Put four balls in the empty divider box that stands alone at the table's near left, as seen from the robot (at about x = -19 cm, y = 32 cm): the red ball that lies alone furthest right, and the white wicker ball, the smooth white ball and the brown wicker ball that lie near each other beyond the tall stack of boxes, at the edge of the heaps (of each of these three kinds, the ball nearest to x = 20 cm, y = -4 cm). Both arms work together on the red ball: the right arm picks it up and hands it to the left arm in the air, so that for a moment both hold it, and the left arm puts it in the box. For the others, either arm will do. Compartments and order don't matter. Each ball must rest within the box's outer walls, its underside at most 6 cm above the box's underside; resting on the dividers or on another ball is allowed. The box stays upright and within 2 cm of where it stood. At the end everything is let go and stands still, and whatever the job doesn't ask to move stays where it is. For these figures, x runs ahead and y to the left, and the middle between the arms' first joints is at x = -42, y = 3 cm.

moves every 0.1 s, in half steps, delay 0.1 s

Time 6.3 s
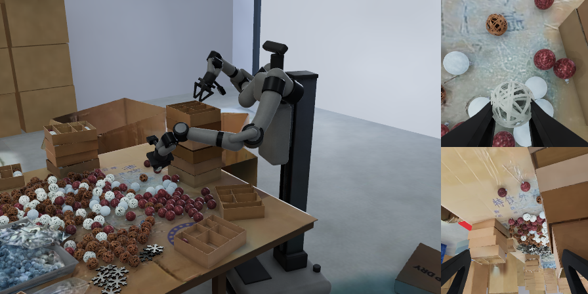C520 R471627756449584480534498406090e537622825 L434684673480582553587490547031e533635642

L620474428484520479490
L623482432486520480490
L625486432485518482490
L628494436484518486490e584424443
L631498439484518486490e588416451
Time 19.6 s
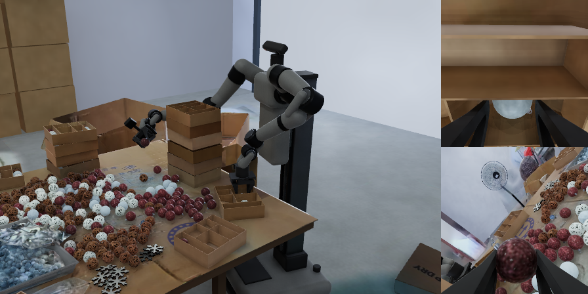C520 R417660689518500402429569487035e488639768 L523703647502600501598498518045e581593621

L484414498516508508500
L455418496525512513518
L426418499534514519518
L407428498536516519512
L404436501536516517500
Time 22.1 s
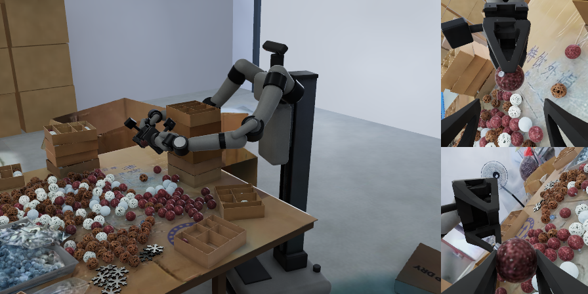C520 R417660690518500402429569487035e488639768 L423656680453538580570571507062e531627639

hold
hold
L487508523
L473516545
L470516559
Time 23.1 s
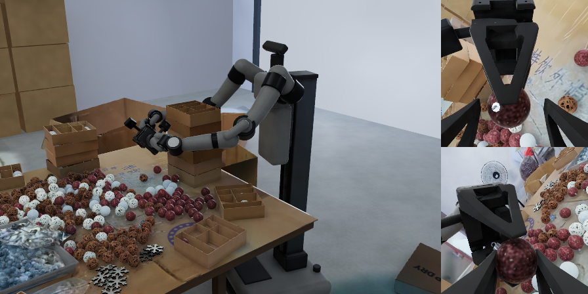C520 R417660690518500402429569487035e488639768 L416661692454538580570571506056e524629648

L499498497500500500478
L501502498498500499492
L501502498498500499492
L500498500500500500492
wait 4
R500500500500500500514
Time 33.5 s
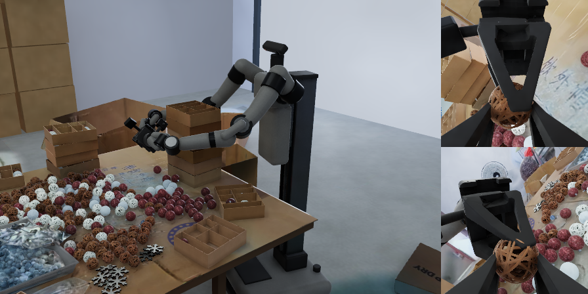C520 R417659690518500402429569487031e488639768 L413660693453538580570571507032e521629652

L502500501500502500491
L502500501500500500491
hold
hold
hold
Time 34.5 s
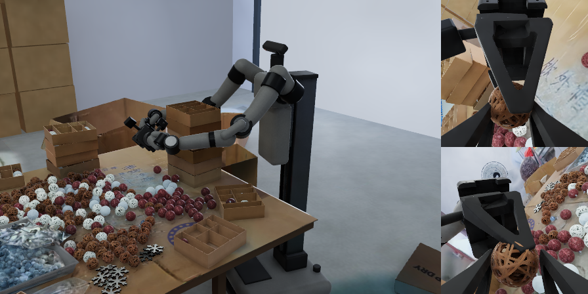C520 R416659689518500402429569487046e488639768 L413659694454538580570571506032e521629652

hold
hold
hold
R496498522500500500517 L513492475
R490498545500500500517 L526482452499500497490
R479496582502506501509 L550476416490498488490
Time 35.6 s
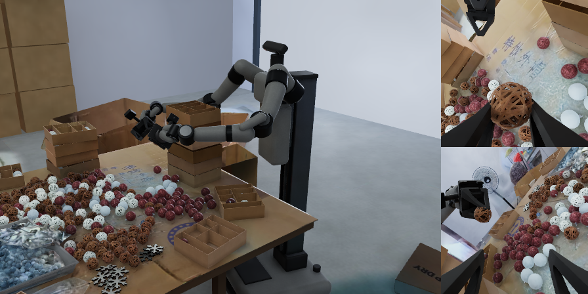C520 R409656716508504400427568497063e489636780 L437653668464560572585553498032e543617629

R488488545 L624524422473494469490
R489488536500504500500 L627538427471490468490
R492490523 L626536435468488471490
R496494511e497484514 L623532443469488474490
Re497484509 L619538447468486476490
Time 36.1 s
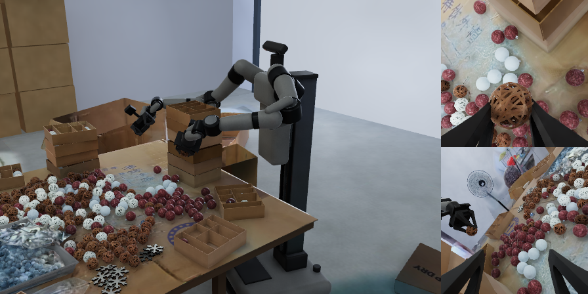C520 R407655723505504400427569499063e489634783 L465661655478580556595530494032e564602619

L620550450466484477490
R497498503 L617560459463484478490
R497496501 L611562464461484479490
L595570473463484480490
L581576481463484480490
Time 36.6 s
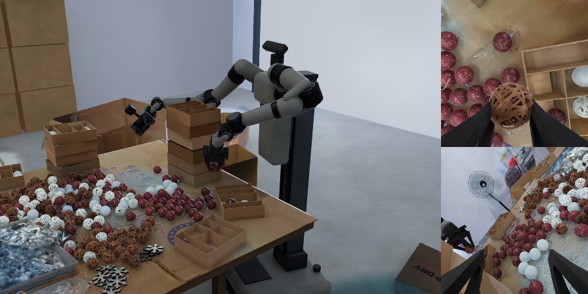C520 R407655723505504400428569499063e489633785 L495677646491596527600509502032e579589620

L547576487471488485490
L523574502483494489490
Re496488505 L501562503491498495490
Re496486505 L500554500
L497540497
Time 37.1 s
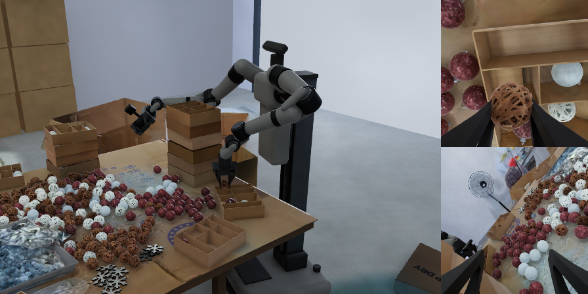C520 R407654723505504400427569499063e489632785 L504693644500600509600499509032e578594620

L499534497
L498520499500500500514
R501504498 L499508497500500500512
L499502497499500502508
L497502497
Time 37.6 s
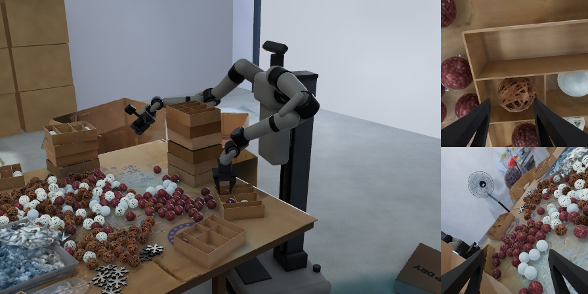C520 R406654724505505400427569499063e489631786 L504698644500600509600499509042e576598619

hold
hold
hold
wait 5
L500476500
L500452500
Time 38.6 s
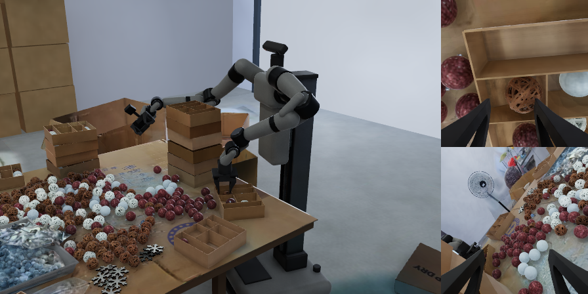C520 R407654723505504400427569499063e489631785 L504699644499600509600500509042e576597619

L496430501
L487420495
L483426494499500502529
L484436496499500502529
L494464500502500501517
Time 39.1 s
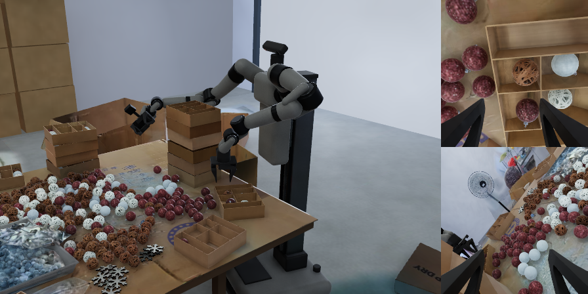C520 R407654723505504400427569499063e489631785 L503684643500600508600499510061e579590620

L497482503
L499494504
L499496504
L498496506
L499496504
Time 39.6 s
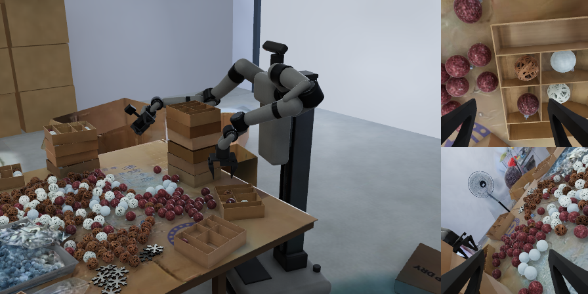C520 R407654723505504400427569499063e489631785 L502682643500600509600500510070e580588621

L499496502
L499496502
hold
hold
hold
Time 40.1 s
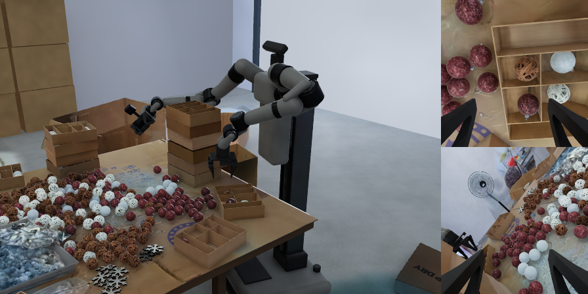C520 R407654723505504400427569499063e489631785 L502681643499600509600500509070e580588621

hold
hold
hold
hold
hold
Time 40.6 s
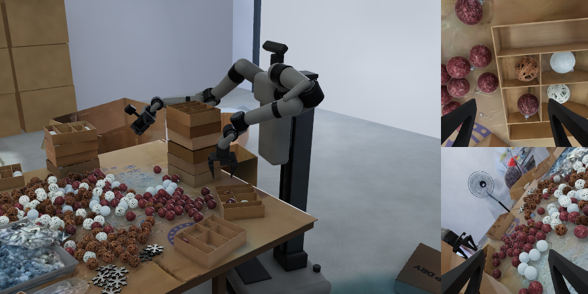C520 R407654723505504400427569499063e489631785 L502681643499600509600500509070e580588621

hold
hold
hold
hold
hold
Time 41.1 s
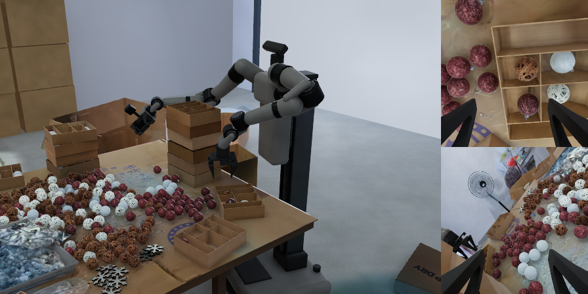C520 R407654723505504400427569499063e489631785 L502681643499600509600500509070e580588621

done
